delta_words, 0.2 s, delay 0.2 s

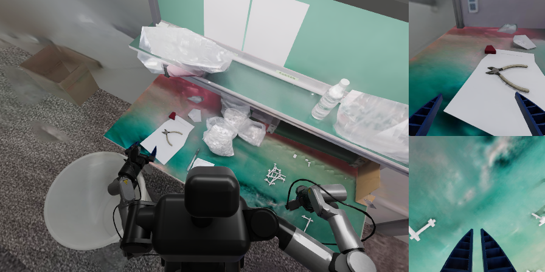R 493 1119 234, 2 99 10, -37 -9 93, 10. L -313 1102 531, 28 27 92, 96 0 -29, 102. Camera 1185, 1 88 48, 100 -1 0

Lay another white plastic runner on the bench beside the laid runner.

R left 36 away 108 tipaway 2 cw 41 tipleft 7 close 1
